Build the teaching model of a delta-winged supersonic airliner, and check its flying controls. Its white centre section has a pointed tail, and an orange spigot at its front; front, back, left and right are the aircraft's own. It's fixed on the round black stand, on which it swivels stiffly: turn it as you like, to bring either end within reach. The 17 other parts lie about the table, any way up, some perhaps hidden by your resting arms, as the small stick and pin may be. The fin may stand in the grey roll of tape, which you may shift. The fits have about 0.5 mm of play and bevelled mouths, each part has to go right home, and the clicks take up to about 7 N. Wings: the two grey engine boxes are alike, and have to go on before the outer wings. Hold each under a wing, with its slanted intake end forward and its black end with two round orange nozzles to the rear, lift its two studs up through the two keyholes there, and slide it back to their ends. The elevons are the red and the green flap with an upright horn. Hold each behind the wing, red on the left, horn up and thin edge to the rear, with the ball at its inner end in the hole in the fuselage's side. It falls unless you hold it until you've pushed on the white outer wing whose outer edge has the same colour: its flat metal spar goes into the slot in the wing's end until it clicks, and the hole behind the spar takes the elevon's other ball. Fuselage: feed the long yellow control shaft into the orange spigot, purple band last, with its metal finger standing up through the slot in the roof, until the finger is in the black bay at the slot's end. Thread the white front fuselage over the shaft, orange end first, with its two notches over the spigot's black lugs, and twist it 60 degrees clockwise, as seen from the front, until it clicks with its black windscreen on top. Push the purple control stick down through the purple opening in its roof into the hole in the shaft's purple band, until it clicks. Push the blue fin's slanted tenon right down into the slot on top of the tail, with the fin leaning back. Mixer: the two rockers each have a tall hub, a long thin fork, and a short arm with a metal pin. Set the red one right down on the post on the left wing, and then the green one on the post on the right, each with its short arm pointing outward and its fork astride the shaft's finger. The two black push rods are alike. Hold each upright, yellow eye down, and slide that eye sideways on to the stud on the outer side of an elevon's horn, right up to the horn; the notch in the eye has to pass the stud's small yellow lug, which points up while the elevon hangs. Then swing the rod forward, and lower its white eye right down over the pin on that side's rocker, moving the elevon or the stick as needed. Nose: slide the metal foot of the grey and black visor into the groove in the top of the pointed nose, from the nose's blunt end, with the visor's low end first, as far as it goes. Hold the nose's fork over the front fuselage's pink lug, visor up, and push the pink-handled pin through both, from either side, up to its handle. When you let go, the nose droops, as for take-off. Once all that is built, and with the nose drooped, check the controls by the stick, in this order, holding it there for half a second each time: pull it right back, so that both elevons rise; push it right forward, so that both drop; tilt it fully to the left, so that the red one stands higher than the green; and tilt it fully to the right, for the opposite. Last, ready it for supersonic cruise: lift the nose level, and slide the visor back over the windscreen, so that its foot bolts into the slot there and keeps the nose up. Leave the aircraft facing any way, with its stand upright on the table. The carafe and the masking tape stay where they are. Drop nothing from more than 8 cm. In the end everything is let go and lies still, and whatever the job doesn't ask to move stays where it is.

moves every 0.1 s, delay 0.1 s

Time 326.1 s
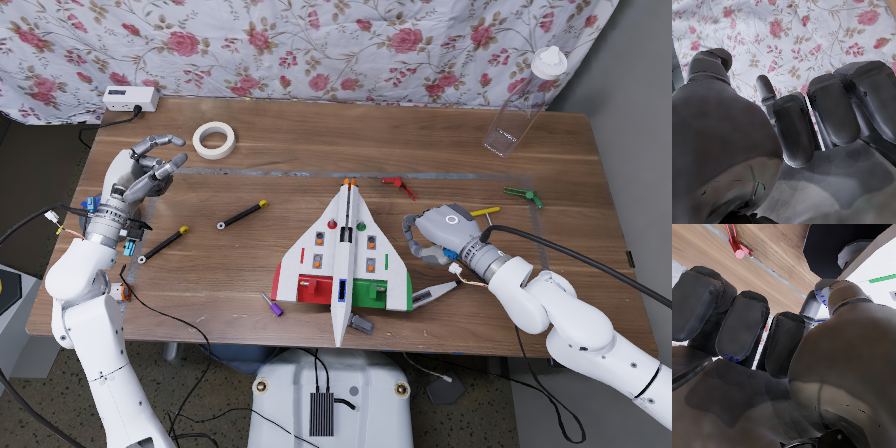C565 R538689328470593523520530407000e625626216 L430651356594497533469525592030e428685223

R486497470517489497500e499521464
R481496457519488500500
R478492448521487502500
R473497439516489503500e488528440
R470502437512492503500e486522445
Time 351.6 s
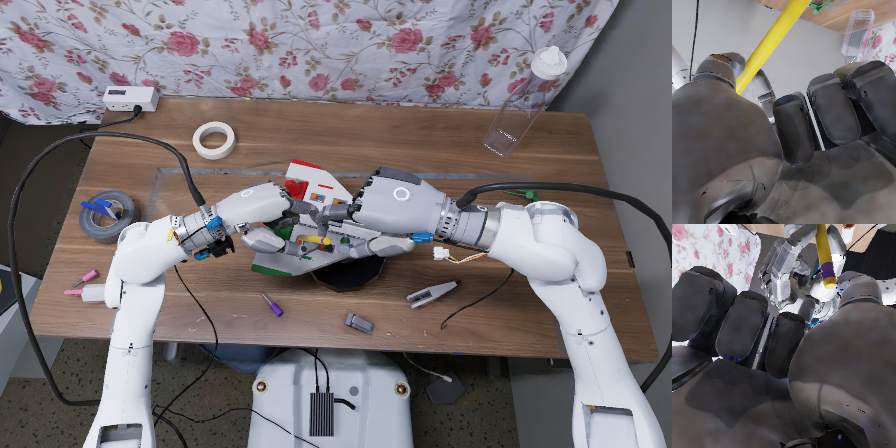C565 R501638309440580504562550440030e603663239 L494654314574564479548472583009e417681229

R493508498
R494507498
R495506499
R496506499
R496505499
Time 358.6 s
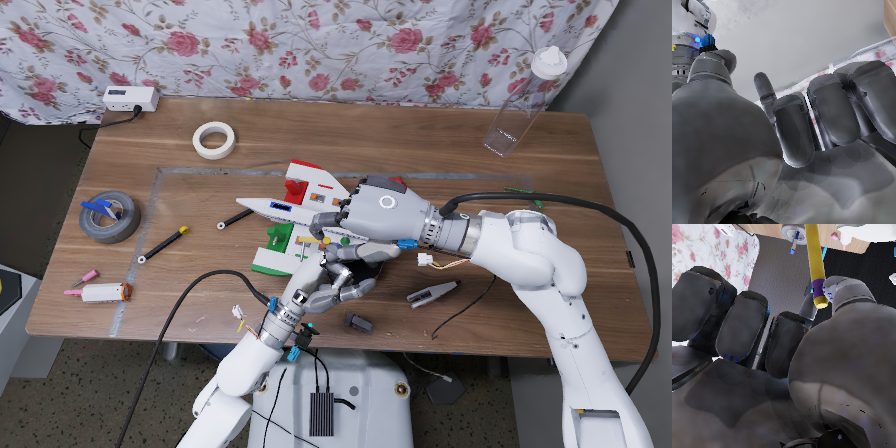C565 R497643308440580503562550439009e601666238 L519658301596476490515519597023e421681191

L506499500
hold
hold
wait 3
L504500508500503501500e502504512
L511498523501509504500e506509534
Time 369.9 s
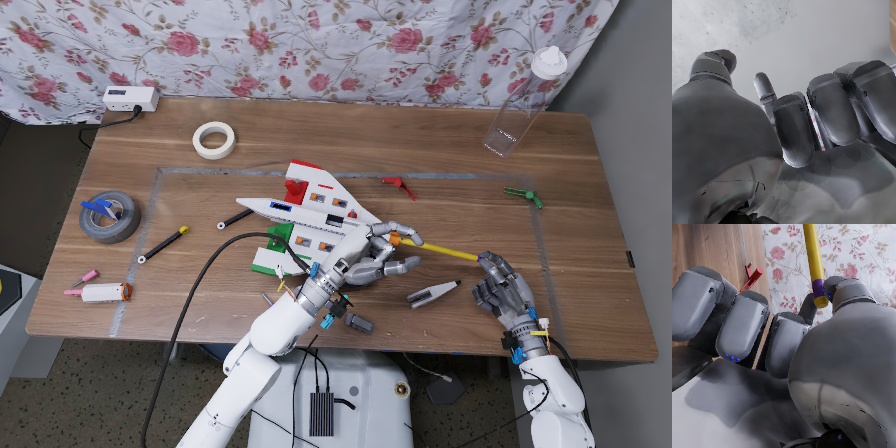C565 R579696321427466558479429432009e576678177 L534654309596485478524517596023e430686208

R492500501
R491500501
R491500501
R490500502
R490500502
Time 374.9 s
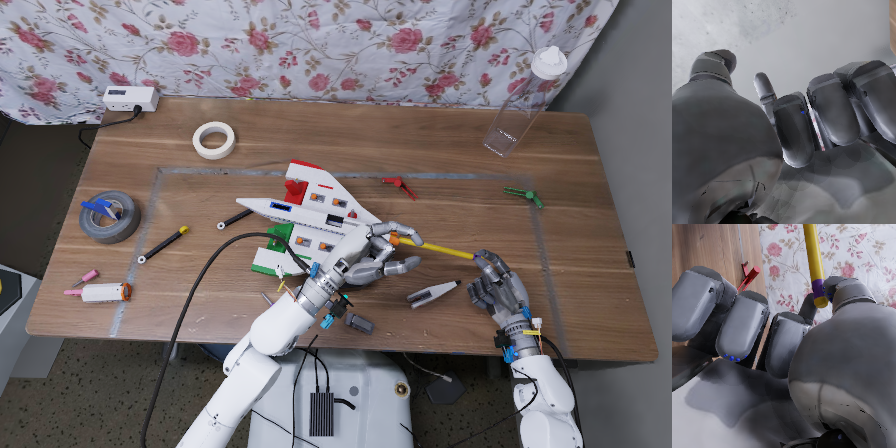C565 R576696322428465560477431431009e574679177 L534654309596485478524517596023e430686208

R491500502
R492500502
R493500502
R493499502
R494499502
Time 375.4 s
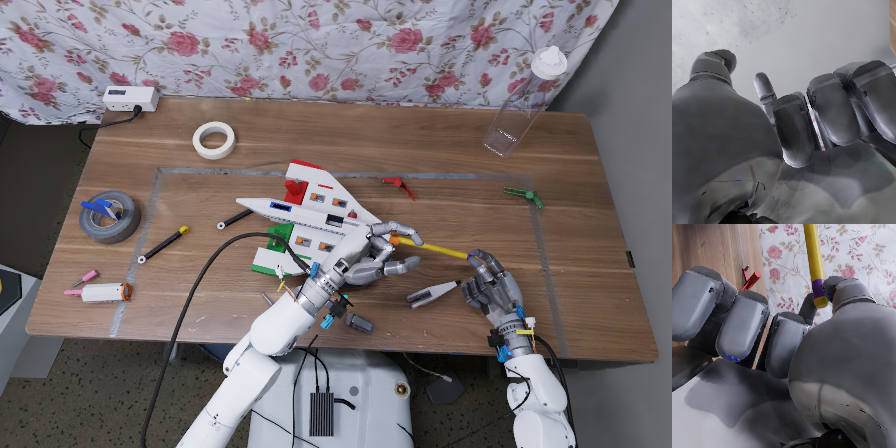C565 R573696323428465560477431431009e572679177 L534654309596485478524517596023e430686208

R494499502
R493499502
R492499502
R491499503
R491499503
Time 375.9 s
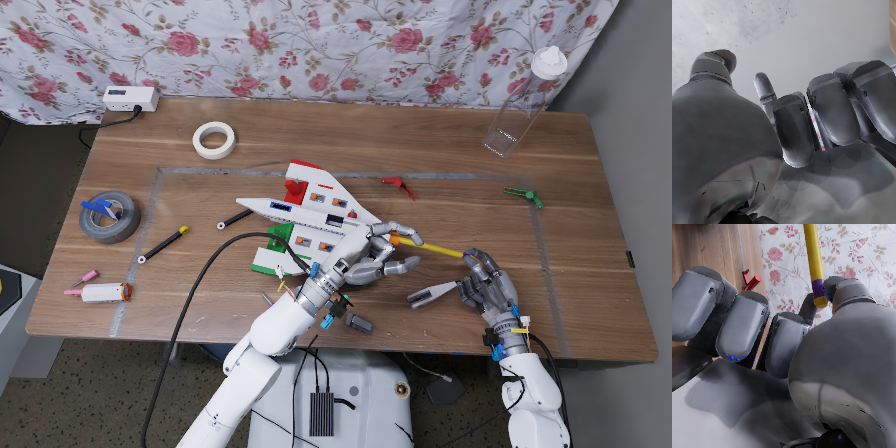C565 R571696323428465560477431431009e571679177 L534654309596485478524517596023e430686208

R490499503
R491499503
R492499502
R492499502
R492499502
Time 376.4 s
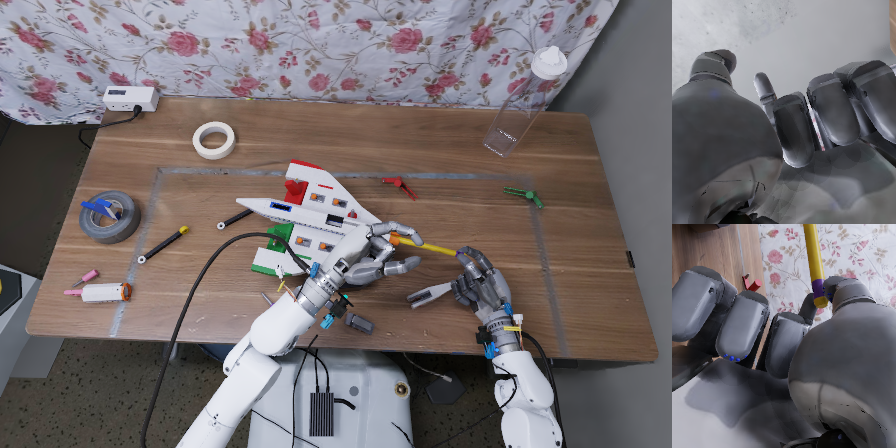C565 R568696324428465560477431431009e570680177 L534654309596485478524517596023e430686208

R490500503
R490500503
R491499502
R491499502
R491500502
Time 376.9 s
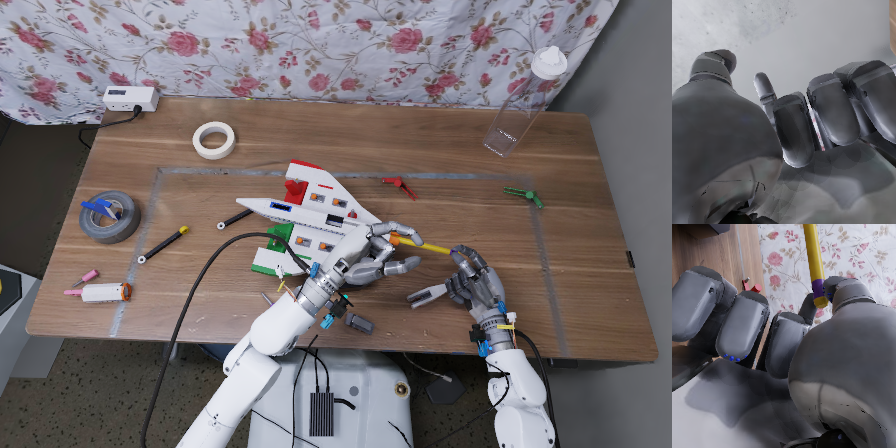C565 R565696325428465560476431431009e569680177 L534654309596485478524517596023e430686208

R490500503
R489500503
R490499502
R491499502
R490500502
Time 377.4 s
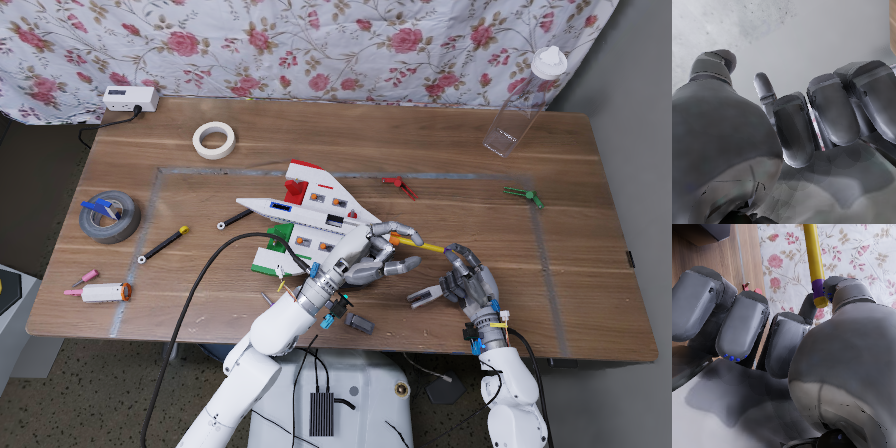C565 R562696326428465560476431431009e567680178 L534654309596485478524517596023e430686208

R489500503
R489499503
R490499502
R491499502
R490500502
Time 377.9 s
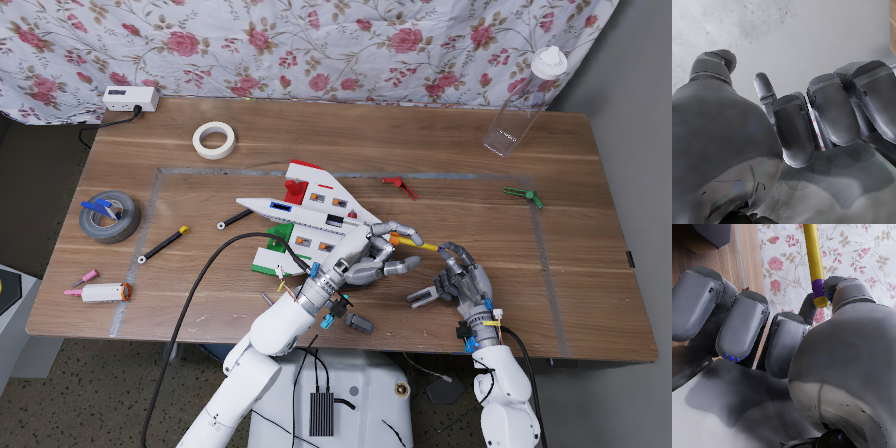C565 R558696327428465560476431431009e566681178 L534654309596485478524517596023e430686208

R489500503
R489500503
R490499502
R491499502
R490500502
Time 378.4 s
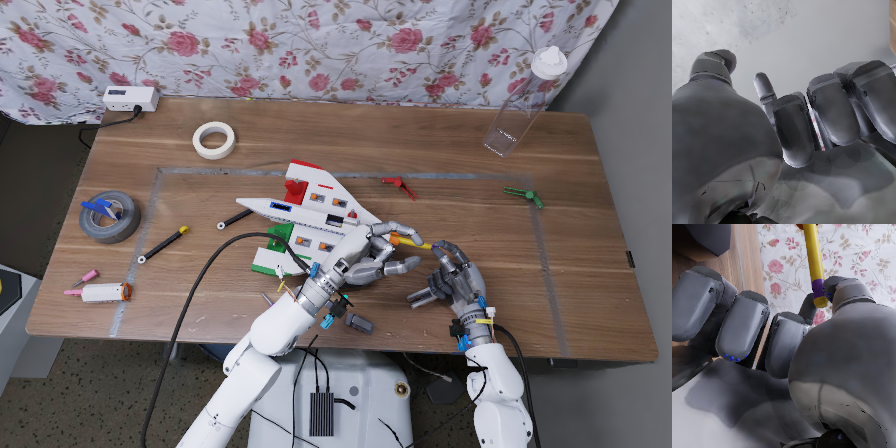C565 R555696328428465560476431431009e565681178 L534654309596485478524517596023e430686208

R489500502
R489500502
R490500502
R490500502
R490500502
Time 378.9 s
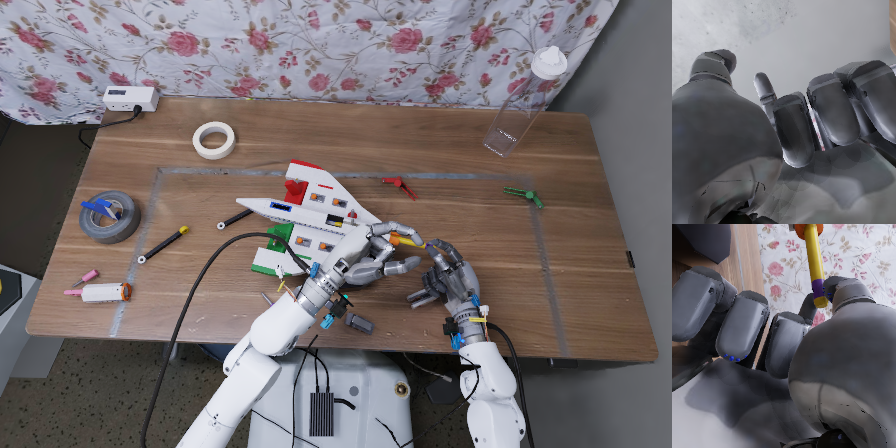C565 R552696328428465560476431431009e564682179 L534654309596485478524517596023e430686208

R489500502
R489500503
R490499502
R490499502
R490500502
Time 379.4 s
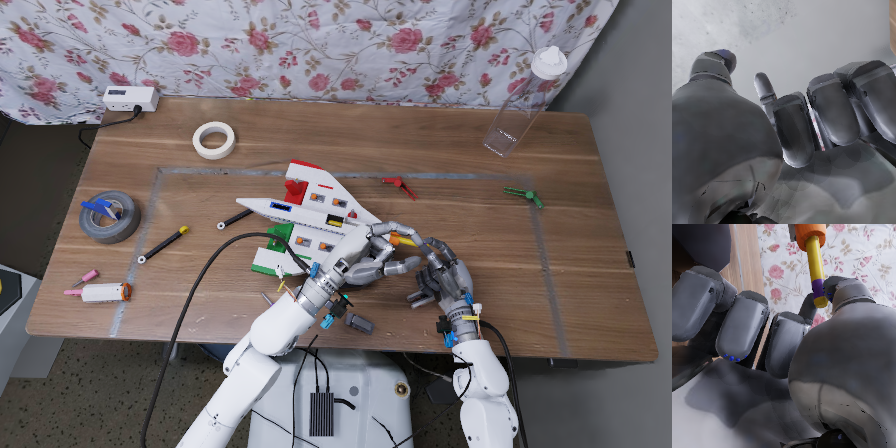C565 R549696329428465560476431431009e562682180 L534654309596485478524517596023e430686208

R489500502
R489499502
R490499502
R490500502
R490500502
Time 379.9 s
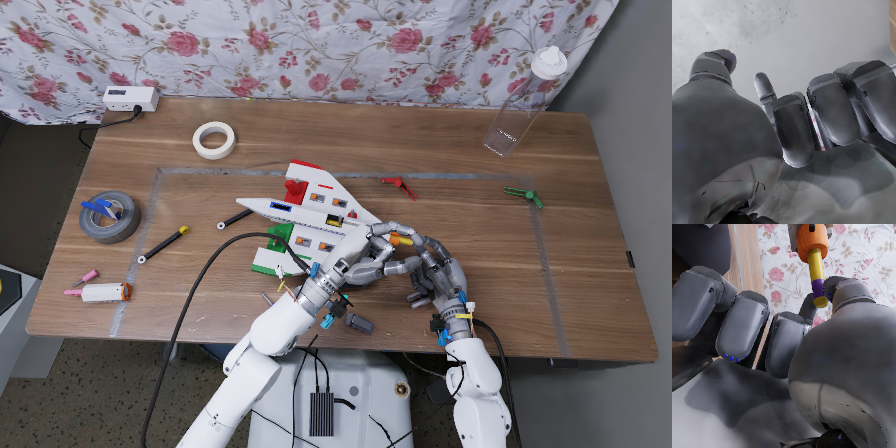C565 R545696330428465560476431431009e561682180 L534654309596485478524517596023e430686208

R491500502
R492500502
R492499502
R494499501
R496500501
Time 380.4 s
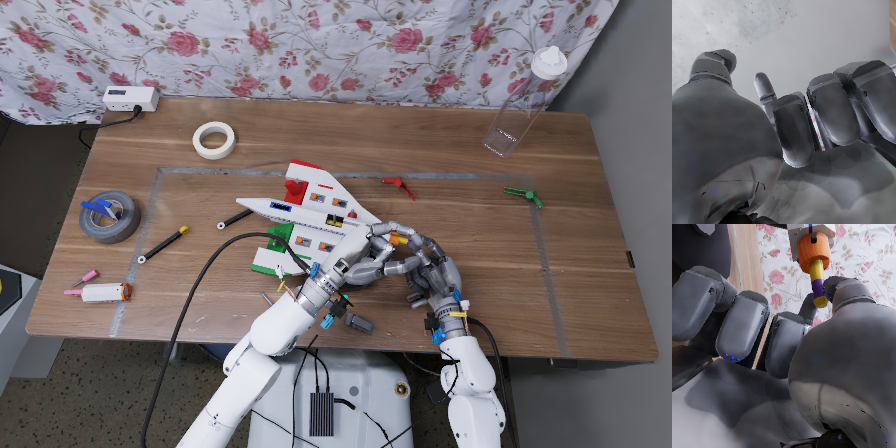C565 R543696331428465560476431431009e560683181 L534654309596485478524517596023e430686208

R497500500
R497499500
R497500500
R497500500
R498500500
R498500500
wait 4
R499500500500500500515
R499500500500500500515
R499500500500500500511
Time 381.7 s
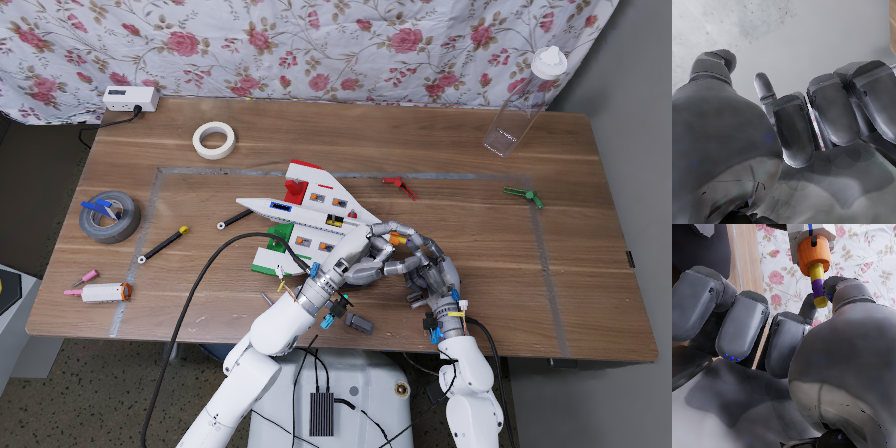C565 R541696331428464559477431431017e560683181 L534654309596485478524517596023e430686208

R503500501
R504500501
R503500500
R502500500
hold
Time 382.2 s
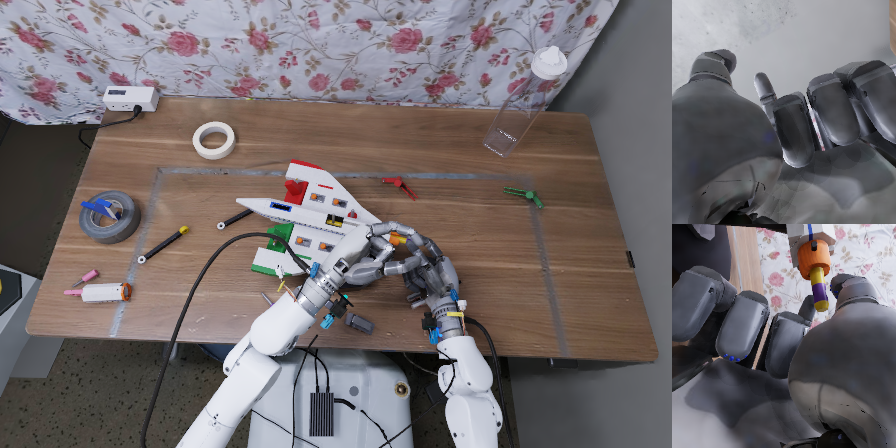C565 R542696331428465560477431431019e560682180 L534654309596485478524517596023e429686208

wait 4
R507503495 L490502502
R514507489 L481504503
R523509486501500499500 L471507506
R528510485501499498500 L465509507
R531491503505498493500 L456514507503497505500
R532473521508497488500 L449519506506496509500
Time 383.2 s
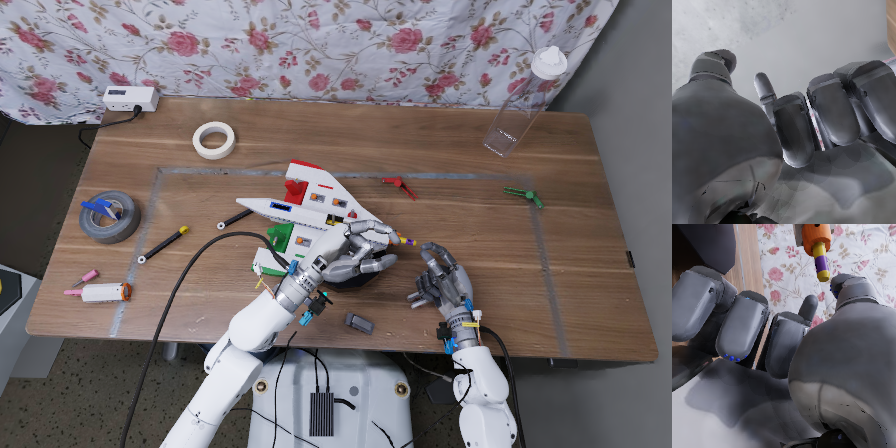C565 R552698326426465558475434429019e565682181 L520657311597486479523516596023e422684206

R533452536511497485500 L439523505508495513534
R533446541512497484500 L432526506509493516534
R532443542512497483500 L429527505509493518517
R533443541511498484500 L430528503509493519500
R530447536509499486500 L429527503508493521500
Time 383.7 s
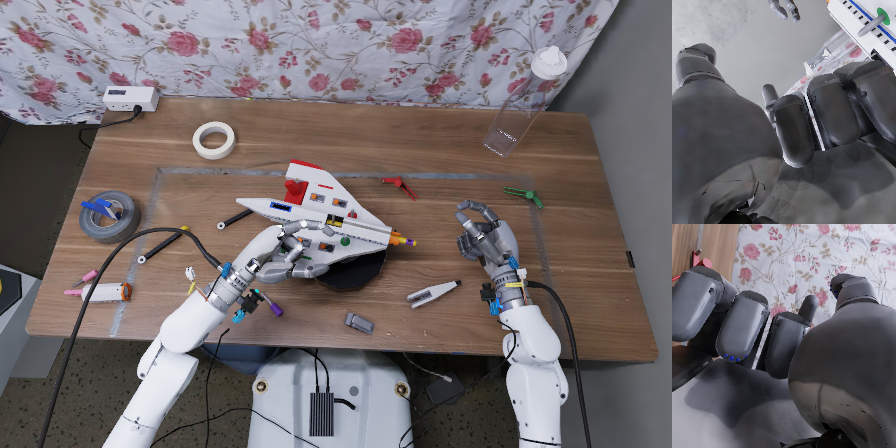C565 R568674344415478549464456418019e580682196 L489668314598515488512504599055e406676200

R527451532508500487500 L429527502507493522500
R522460525506500489500 L429526502507494522500
R519466520505500491500 L429526501506494522500
R513478514503500494500 L428525502504494523500
R508484510502501496500 L428524501503495523500
